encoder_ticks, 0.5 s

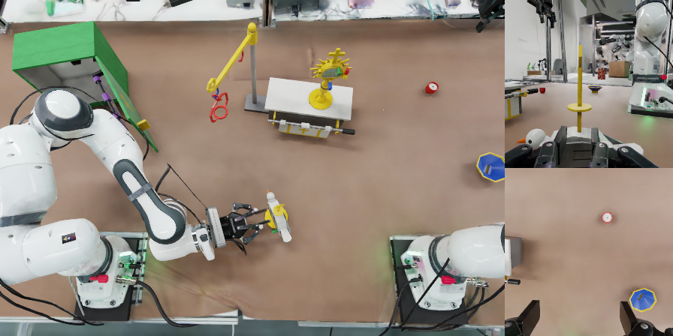R joints 1 1 -8 -94 1 90 -3, 537 -582 416, -10 5 -99, -6 -100 -4, 85. L joints 17 79 -51 -154 -140 110 -118, 118 10 101, 29 -96 -1, -96 -29 1, 28. Camera -38 26 1051, 32 2 -95, 0 -100 -2
2064,2057,1954,977,2064,3072,2014,85,2245,2948,1467,300,450,3303,707,28

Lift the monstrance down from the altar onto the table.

2064,2057,1954,977,2064,3072,2014,85,2252,2933,1467,288,450,3305,708,28
